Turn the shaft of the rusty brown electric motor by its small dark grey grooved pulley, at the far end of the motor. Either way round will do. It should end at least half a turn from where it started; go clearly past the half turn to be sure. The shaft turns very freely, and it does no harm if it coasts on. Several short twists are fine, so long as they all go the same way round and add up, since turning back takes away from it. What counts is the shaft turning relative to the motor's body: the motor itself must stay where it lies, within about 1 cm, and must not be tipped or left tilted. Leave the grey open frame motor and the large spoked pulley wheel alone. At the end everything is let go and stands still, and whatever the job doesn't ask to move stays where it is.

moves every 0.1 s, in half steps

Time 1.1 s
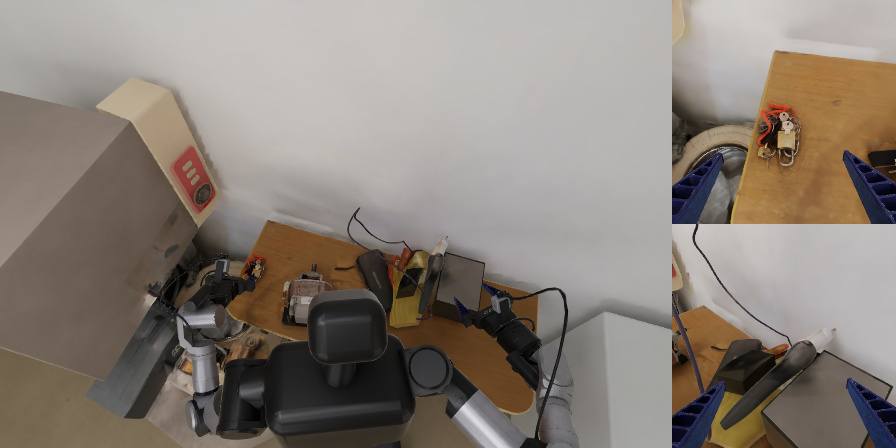C557 R600768361457527586590501544104e605719245 L411799391514558580599497485104e411786280

L524498503494500501500
L550496505488498502500
L581488511483500504500
L597488513479500503500
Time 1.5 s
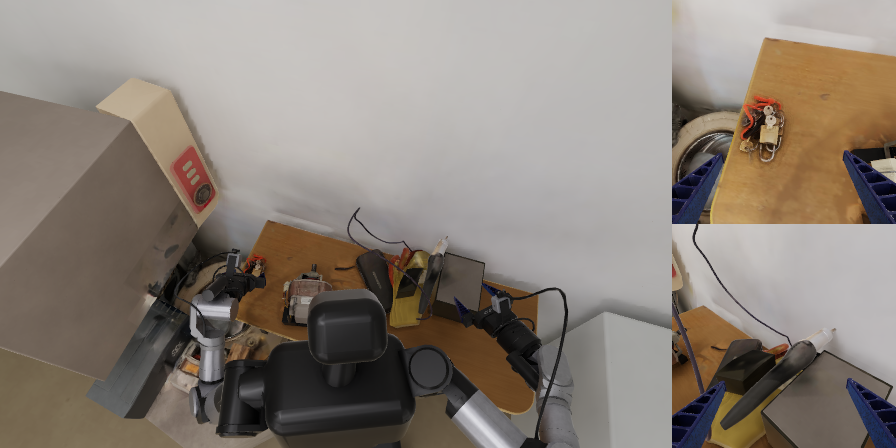C557 R600768361457527586590501544104e605719245 L422799392511567573599497488104e412785289

L605486514479502503500
L605490514479502505500
L603494516479500505500
L603498516479500503500e519462599
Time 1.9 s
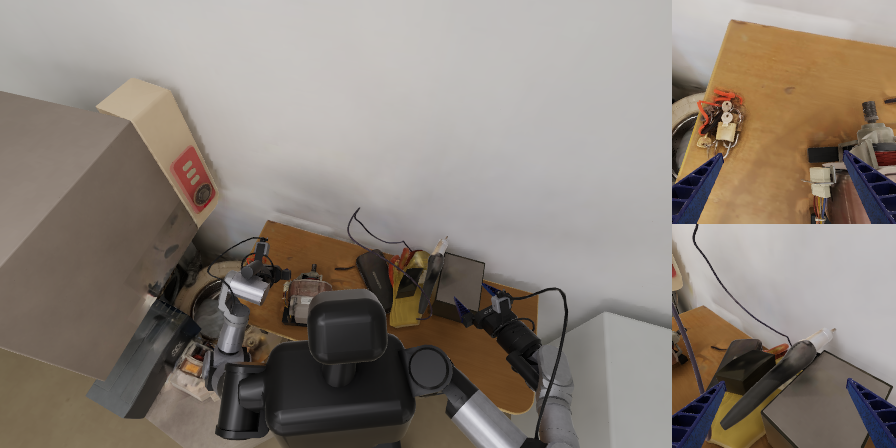C557 R600768361457527586590501544104e605719245 L443798394508578562599497490104e417782310

L601504516477500503500e519454595
L595508515477500507500
L597516517477500505500
L592522519477500507500e537440582
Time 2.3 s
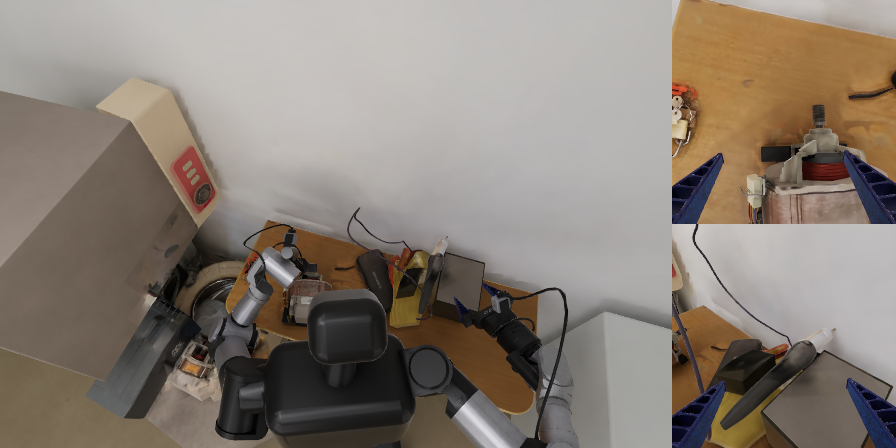C557 R600768361457527586590501544104e605719245 L464800398506588547600498492104e423772328

L574528516479500505500e540450562
L558530516483500506500
L537528511487498504500
L525522507492498501500
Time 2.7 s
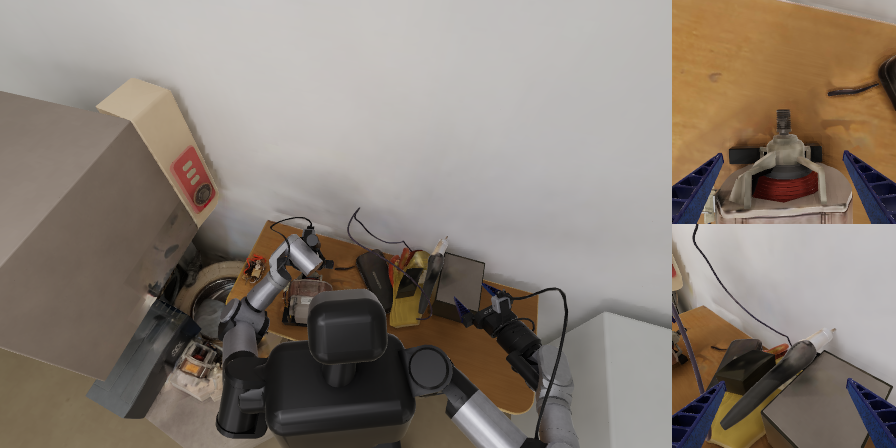C557 R600768361457527586590501544104e605719245 L475806400503593538600500492104e430766337

L509516505e490472517
L506510503498500502500e479466517
L495502503
hold
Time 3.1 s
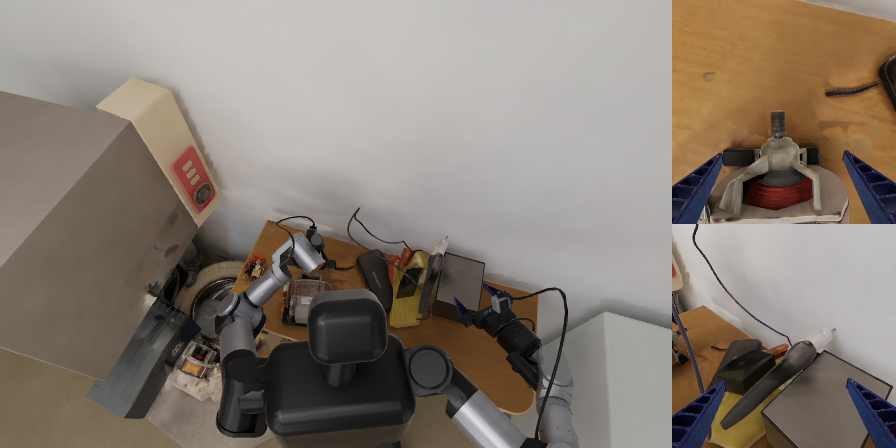C557 R600768361457527586590501544104e605719245 L476807401503593536600500492104e429762339

hold
hold
L497518506499500508484
L498536512500500518484
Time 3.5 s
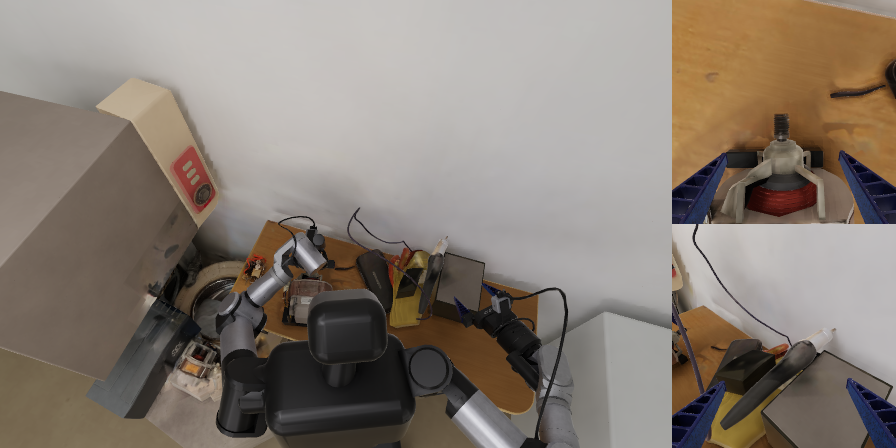C557 R600768361457527586590501544104e605719245 L476810402499593536600504493093e431761339

L502548514501500524474
L500552516502500527481e534482519
L496548514501500524475e530478518
L492540515501500524484
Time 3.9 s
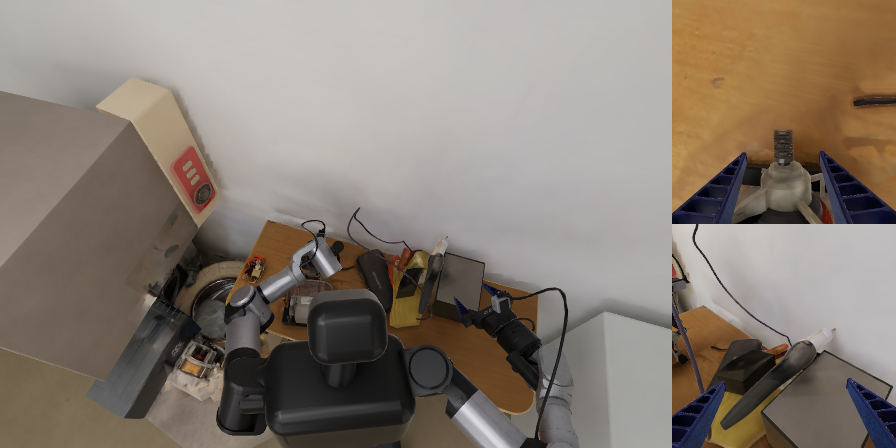C557 R600768361457527586590501544104e605719245 L475820405482591537597522493060e438759342

L494528511502500518479
L495522507500500512486
L495514507501500506485
L497510504500500502490e495484507
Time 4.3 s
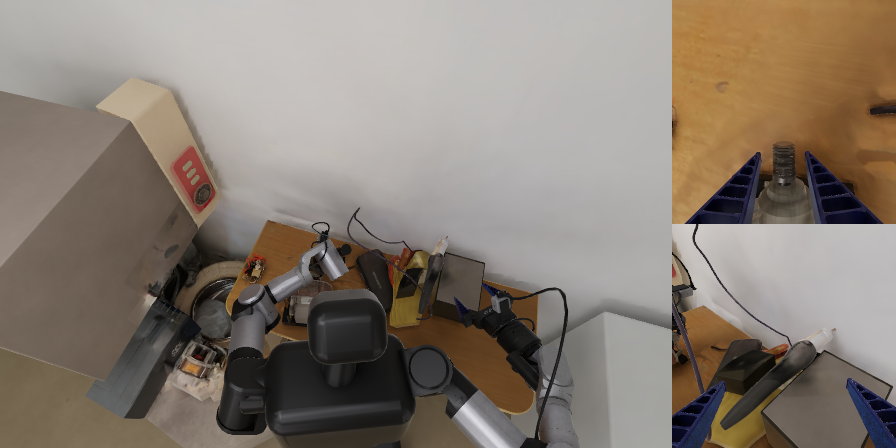C557 R600768361457527586590501544104e605719245 L475824406476590537595529493037e442759343

L500504502500500500473e493484509
L495498505502500502477
L500500500500500500488
L498500500500500500494
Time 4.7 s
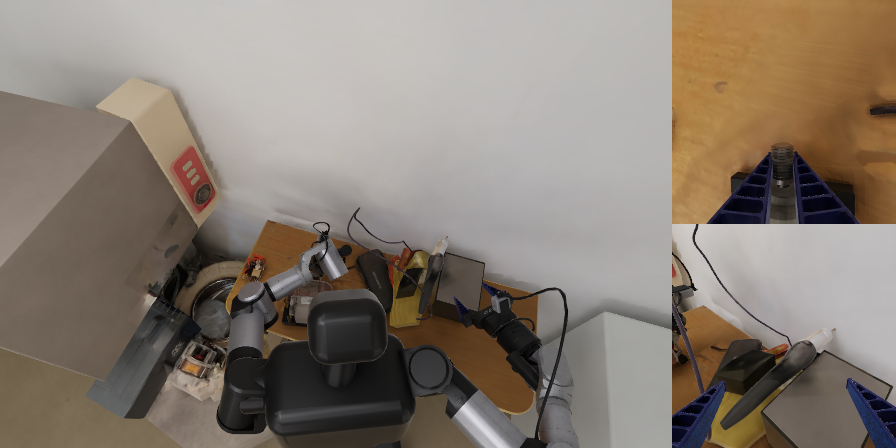C557 R600768361457527586590501544104e605719245 L474824407475589537595529493019e442757344

L498500500500500500494
L500500500500500500494
L500500500500500500504
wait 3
L500500500500500484500
L502500500498500467500
L502500500497500461500
L502500500497500459500
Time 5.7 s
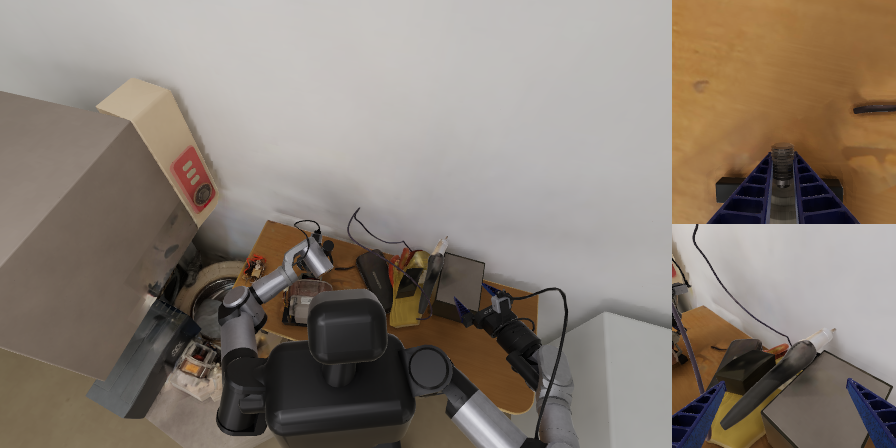C557 R600768361457527586590501544104e605719245 L475824407496593536599507492019e431759341

L502500500497500459500
L502500500497500461500
L502500500497500461500
L502500500497498461500
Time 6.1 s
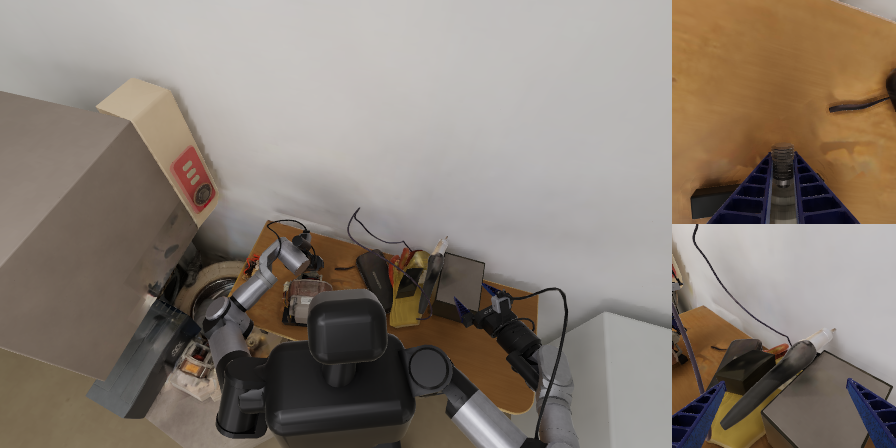C557 R600768361457527586590501544104e605719245 L476824407524591534597478492019e420763334

L502500500497498461500
L502498500497498461500
L500498500497498461500
L500498500497498461500
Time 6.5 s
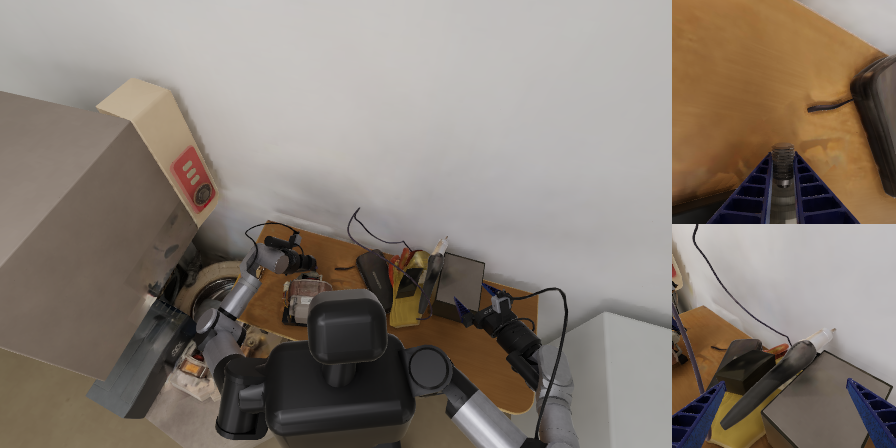C557 R600768361457527586590501544104e605719245 L476824406548581533587451493019e414767328

L500498500497498461500
L500498500495498461500
L502498500495498461500
L502498500496498459500
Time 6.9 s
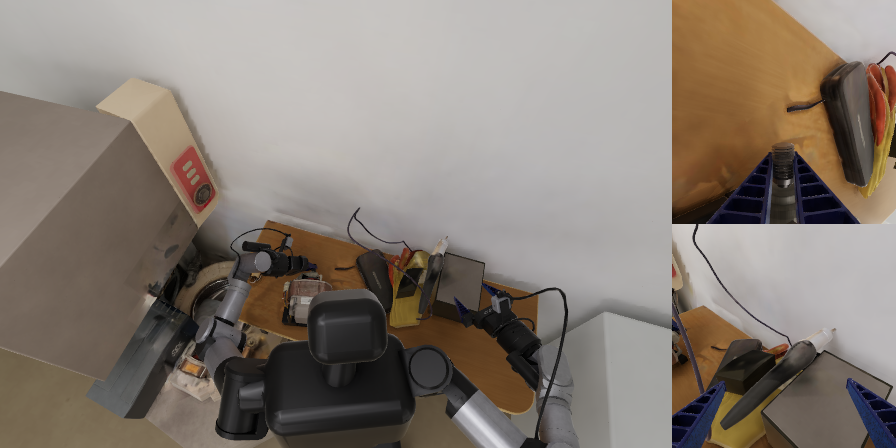C557 R600768361457527586590501544104e605719245 L477823406570565531569428494019e414771324

L500498500496498459500
L500498502495498461500
L500500502497498477516
L500500502497498494516
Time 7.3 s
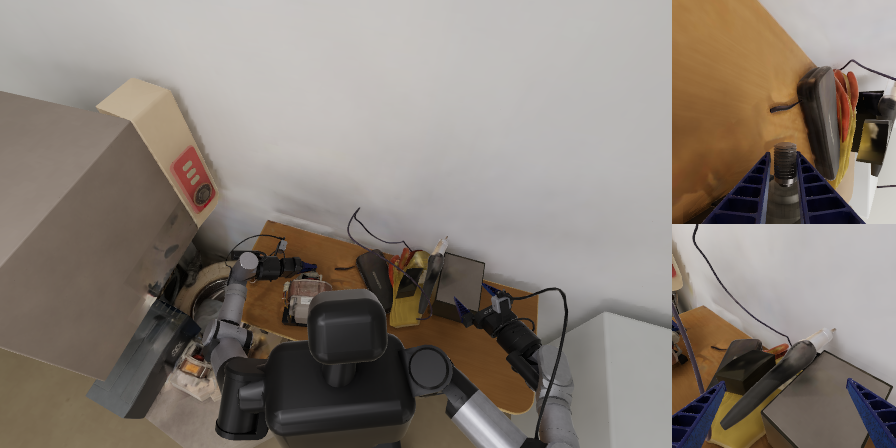C557 R600768361457527586590501544104e605719245 L477823406581550530553415496028e418773325

L502498500500500500510
L504498501
hold
hold
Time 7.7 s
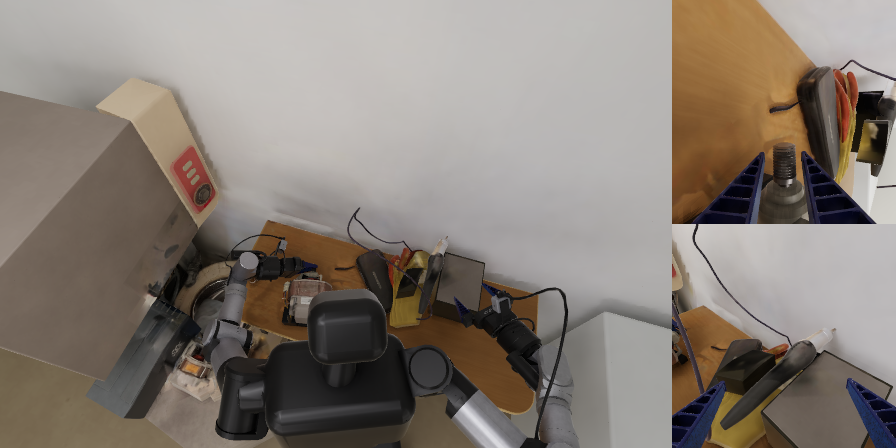C557 R600768361457527586590501544104e605719245 L477823406581550530553415496033e418773325

hold
L500502500500500516500
L500502500502500533500
L502494500507504537500
L505496497505504537500
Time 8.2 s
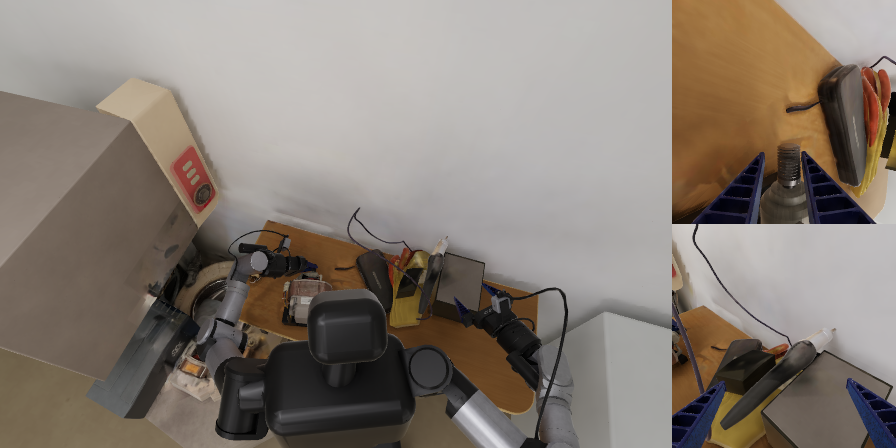C557 R600768361457527586590501544104e605719245 L476824407568567531571430496033e414771324

L502496498505502539500
L504496501505504539500
L504496499505504539500
L502494500505502537500
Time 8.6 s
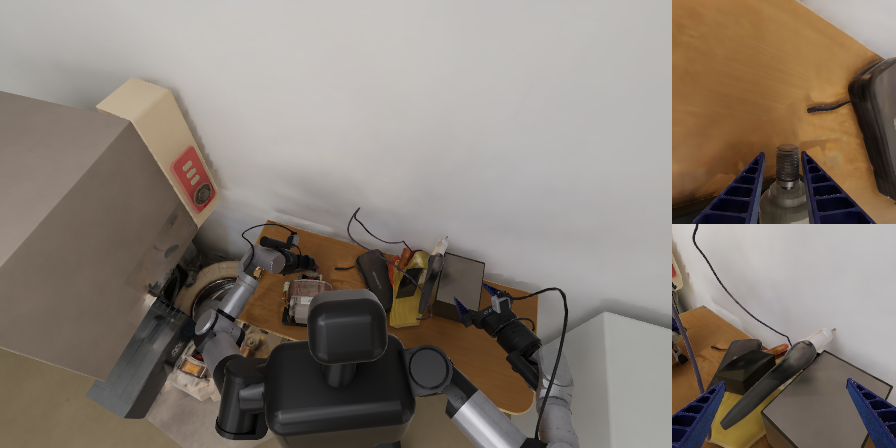C557 R600768361457527586590501544104e605719245 L475825407546583533588453495033e414766328

L502496500505502537500
L502496500505502539500
L504496499503504539500
L504496499503504539500e546490531
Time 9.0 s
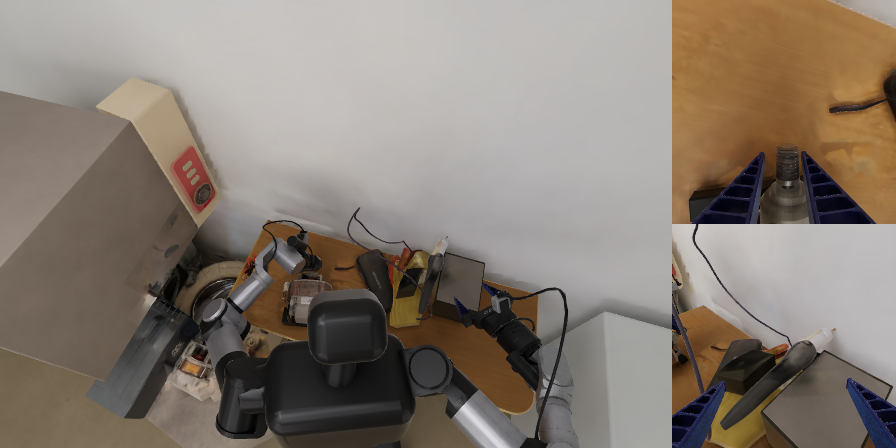C557 R600768361457527586590501544104e605719245 L475824407520592534598481493033e420762335

L502498500503502539500e551492529
L504498499503500537500
L498498502503500539500
L500498500503502539500
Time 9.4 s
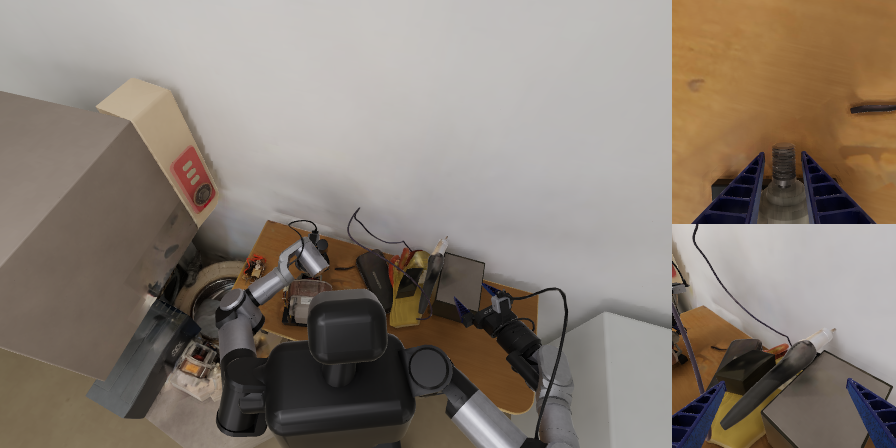C557 R600768361457527586590501544104e605719245 L475824406494593536599509493033e431760340

L498498502503500539500
L498498502503500539500
L498498502503500523479
L498500502501500506479
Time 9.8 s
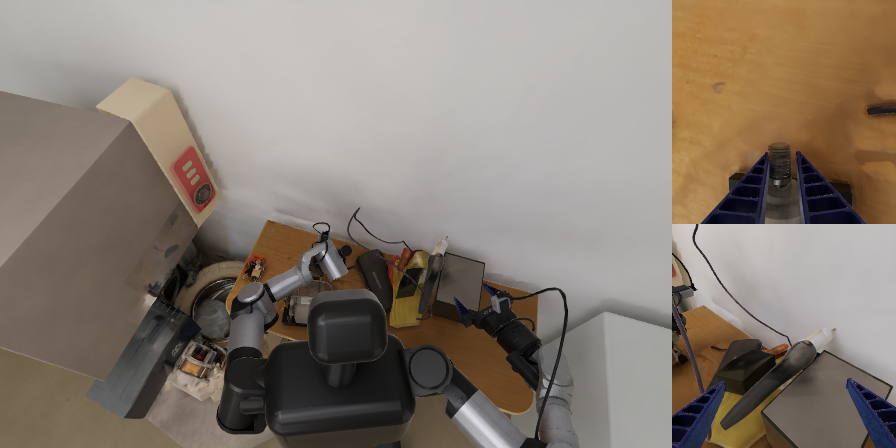C557 R600768361457527586590501544104e605719245 L475824407476589538595529493021e441757344

L496500501500500500488
L500500500500500500494
L500500500500500500494
L500500500500500500494
L500500500500500500504
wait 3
L500500500498500484500
L502500500496500467500
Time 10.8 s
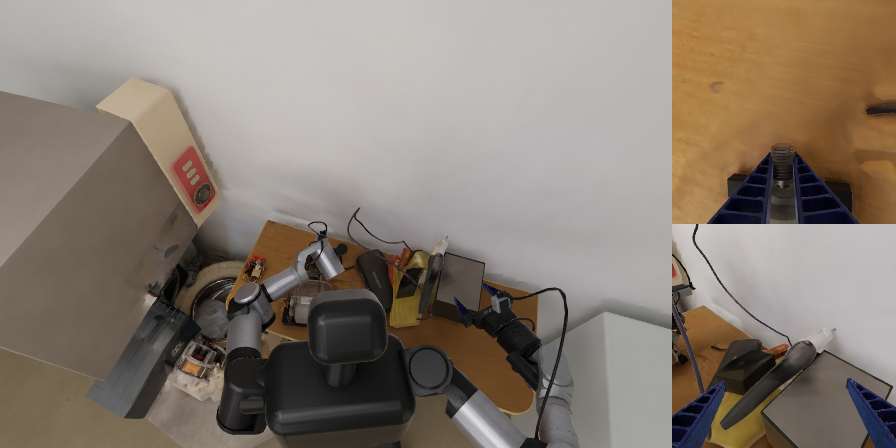C557 R600768361457527586590501544104e605719245 L475824407483591537597521493018e437758343

L502500500497500461500
L502500500499500462500
L502500500499500460500
L502500500497500459500
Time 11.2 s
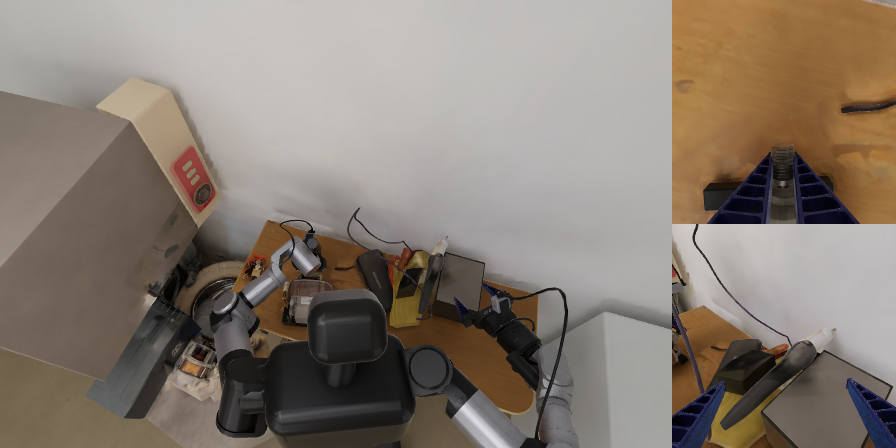C557 R600768361457527586590501544104e605719245 L475824407510593535599492492018e424761337

L502500500497500461500
L502500500497498461500
L502500500497498461500
L502500500497498461500
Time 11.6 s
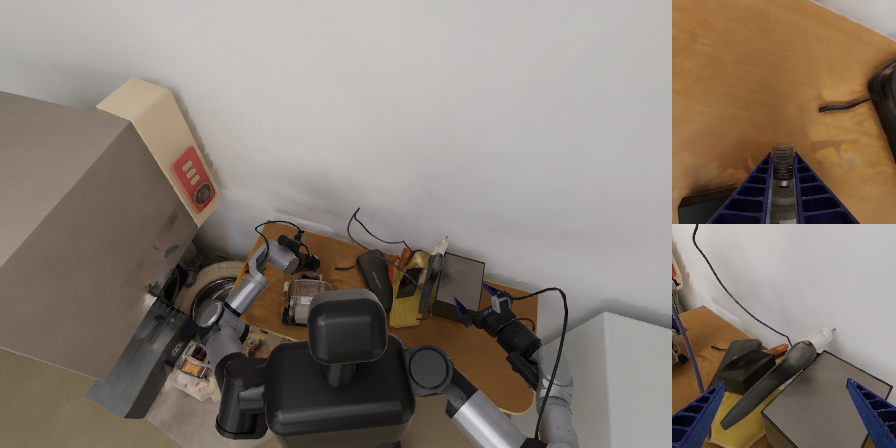C557 R600768361457527586590501544104e605719245 L476824407533588533594467492018e417765331

L502500500497498461500
L502500500497498461500
L500498500495498461500
L500498500495498461500
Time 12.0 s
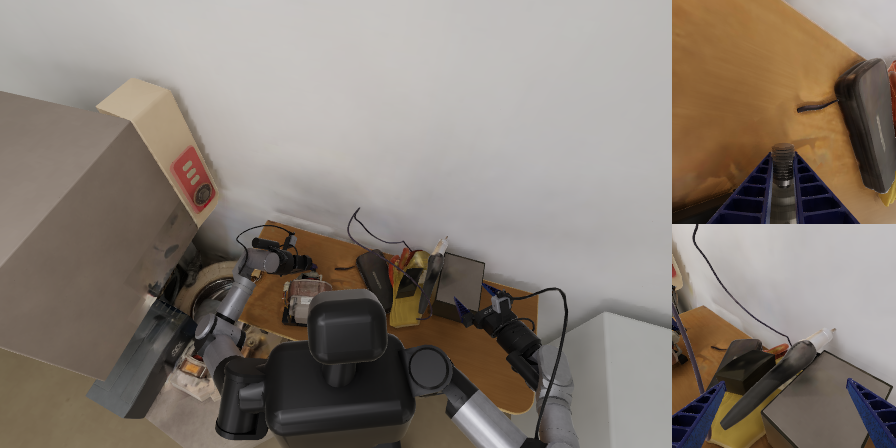C557 R600768361457527586590501544104e605719245 L476824407557576532581442493018e414769326

L500498500495498461500
L500498500495498461500
L500498500495498461500
L500498500496498459500
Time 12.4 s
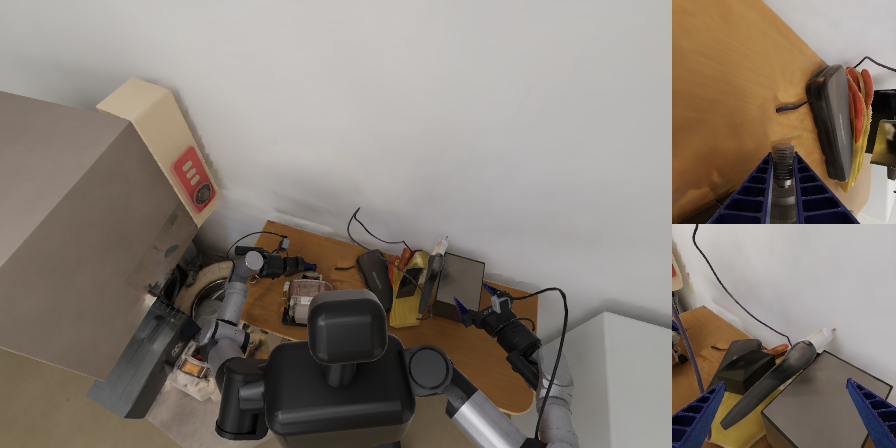C557 R600768361457527586590501544104e605719245 L477823407576557530561421495018e416772324

L500500500497498475516
L498500500499500494516
L500498500500500500510
hold
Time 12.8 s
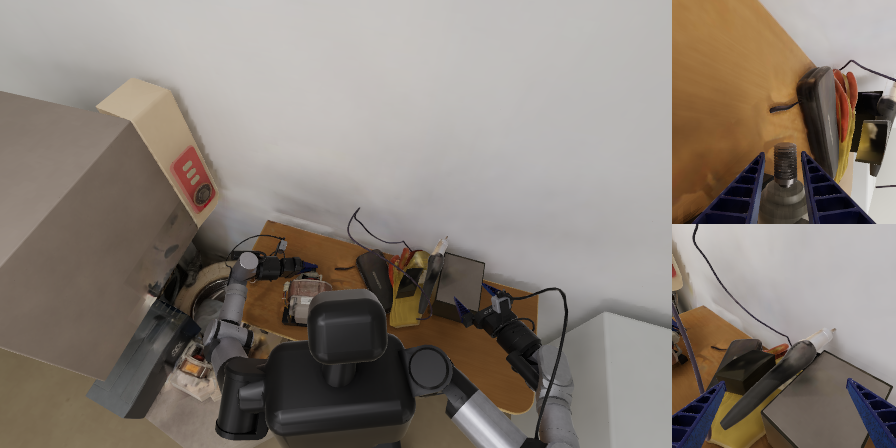C557 R600768361457527586590501544104e605719245 L477823406582549530553415496033e418773325

hold
hold
hold
L500500500502500516500
L498502500503500535500
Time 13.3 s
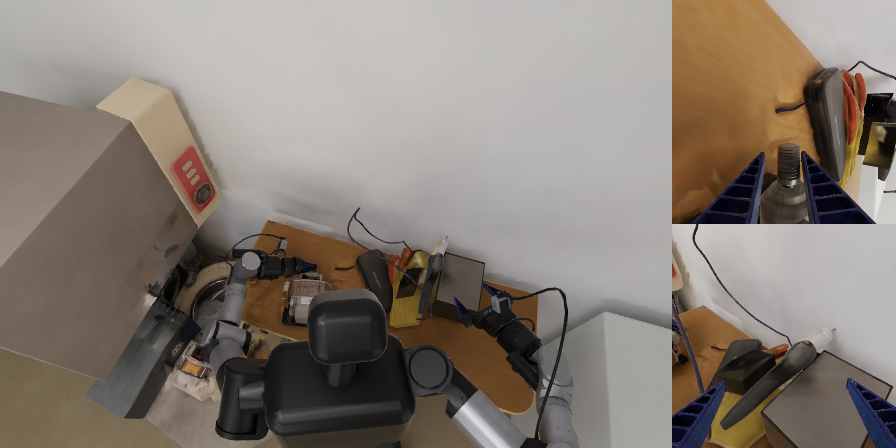C557 R600768361457527586590501544104e605719245 L476824407576556531560420497033e417772324

L504496499505504539500
L505498497505504537500
L504496501505502537500
L504498499503502539500
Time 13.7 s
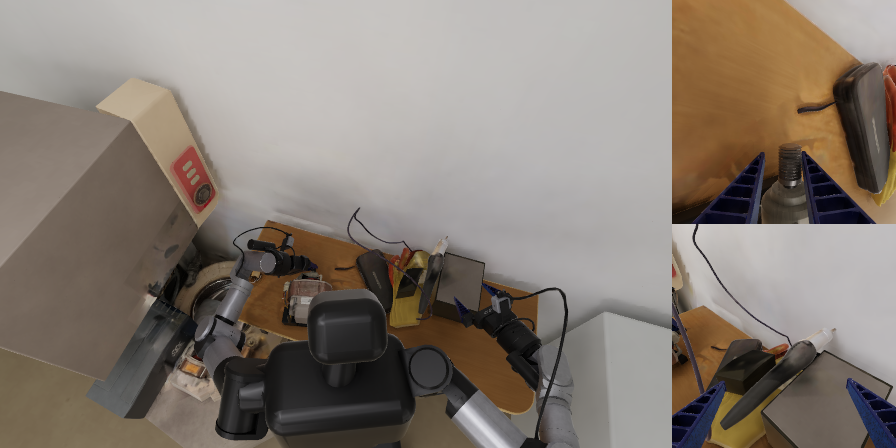C557 R600768361457527586590501544104e605719245 L475824407557575532580441496033e414769325

L504496499505504539500
L502496500505504537500
L502498498503502539500
L504498499503502539500e532488531
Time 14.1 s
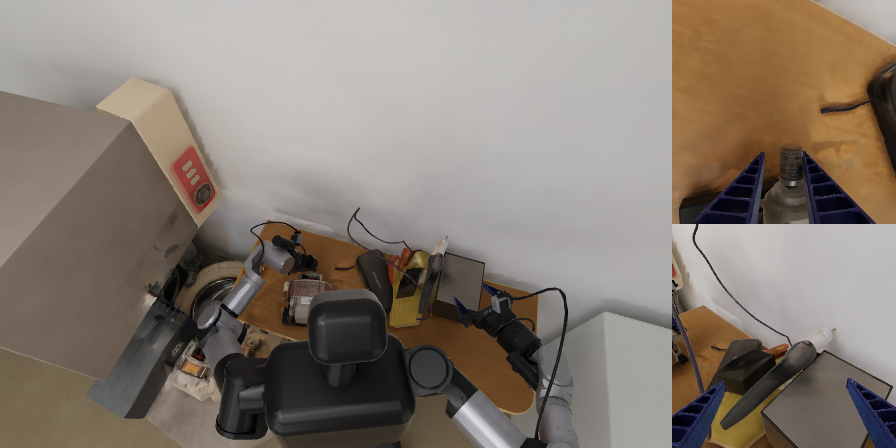C557 R600768361457527586590501544104e605719245 L474825407536587533593463495033e415765330

L508496499503504537500e538490529
L506496499503502537500
L502498500505502539500
L504498501503502539500
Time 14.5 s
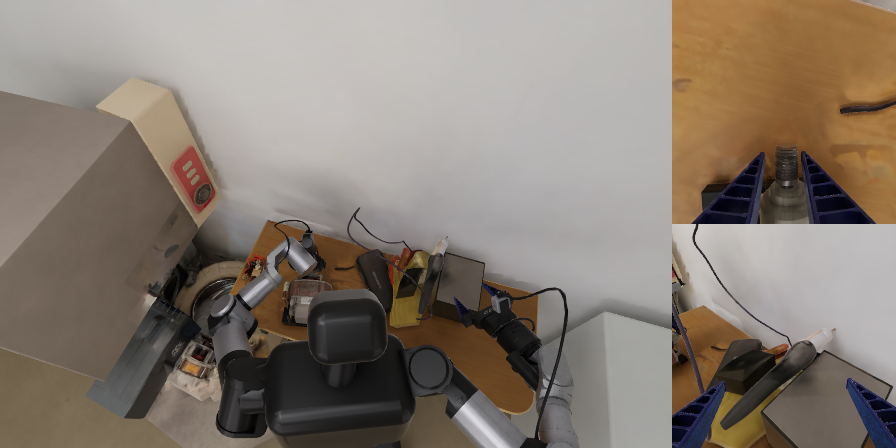C557 R600768361457527586590501544104e605719245 L475824407507593535600495493033e425762337

L502500500503500539500
L500498500503500539500
L498500500503502539500
L498498502503502539500
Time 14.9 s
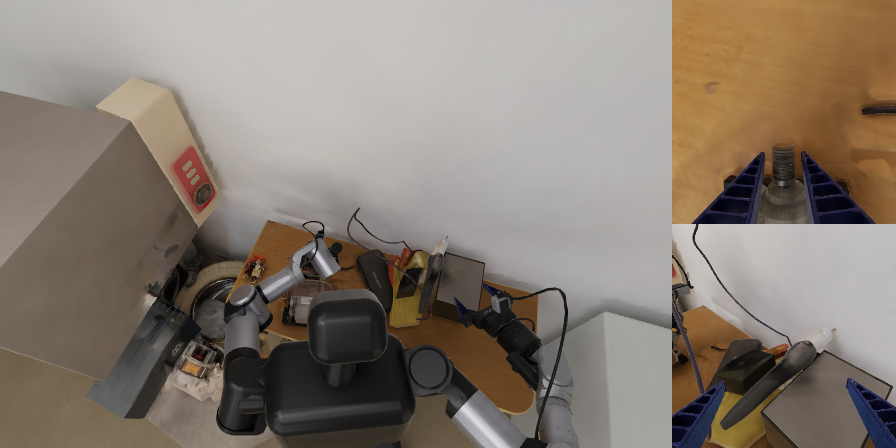C557 R600768361457527586590501544104e605719245 L474824407481591537597523493033e437758342

L498500500501500522479
L500500502501498506479
L496500501500498500488
L500502500500500500494
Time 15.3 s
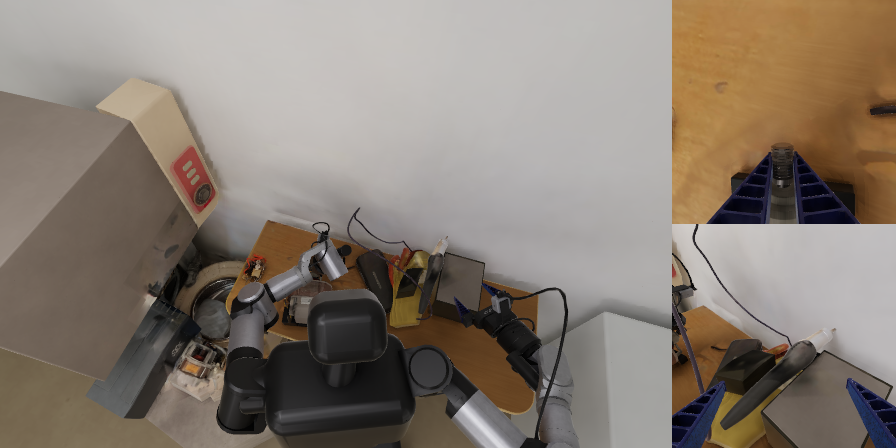C557 R600768361457527586590501544104e605719245 L474824407475589538595529493019e440758343

L500502500500500500494
L500502500500500500494
L500502500498500484504
L502502500498500467500
L502502500497500461500
L502502500497500459500e432508479
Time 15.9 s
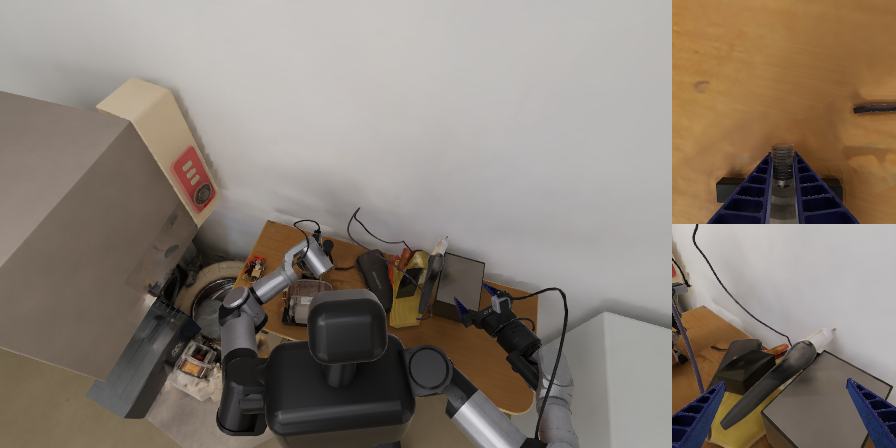C557 R600768361457527586590501544104e605719245 L475824407497593536599507492019e431759340

L502502500497500459500e437510473
L502500500499500462500
L502500500497498461500
L502500500497498461500
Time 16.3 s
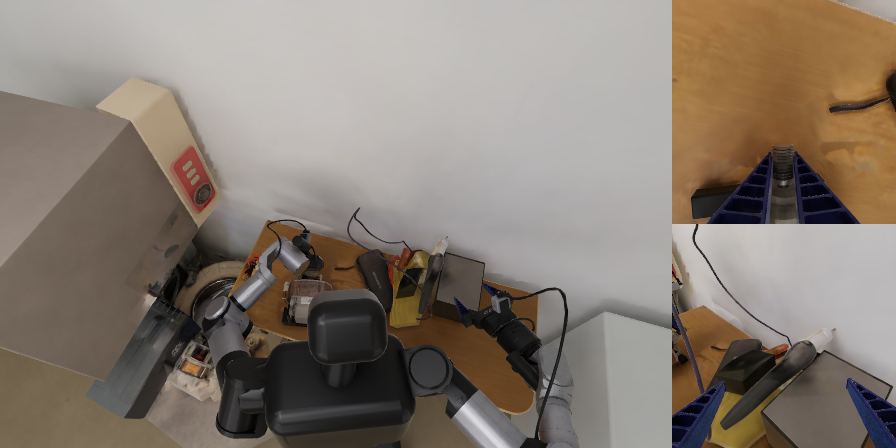C557 R600768361457527586590501544104e605719245 L476824407524591534597478492019e419762334

L502500500497498461500
L502500500497498461500
L502500500497498461500
L502500500497498461500
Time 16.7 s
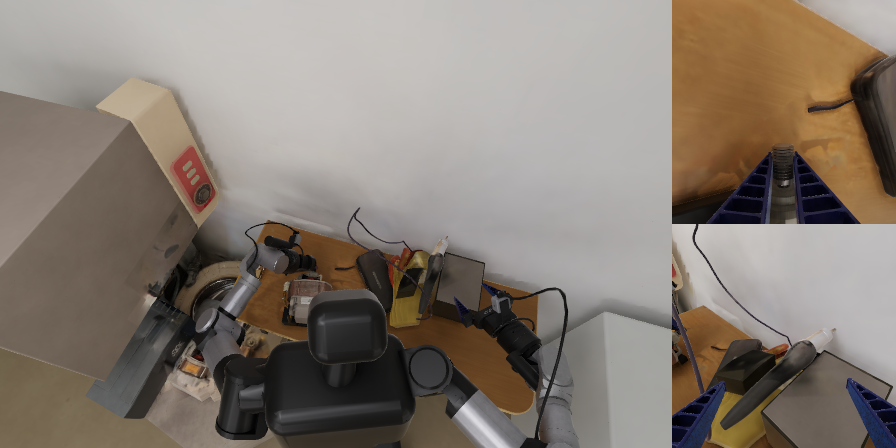C557 R600768361457527586590501544104e605719245 L476824407548581533587451493019e414766328

L502500500495498461500
L502500500495498461500
L502500500495498461500
L502500500496498459500
